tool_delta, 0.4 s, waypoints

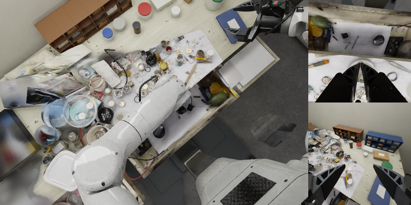R 281 661 373, -73 57 37, 44 -2 90, 80. L 57 878 112, 0 100 1, -70 1 -72, 12. Camera 895, 0 99 12, 100 0 0

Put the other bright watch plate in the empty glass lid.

L500501494499501495515
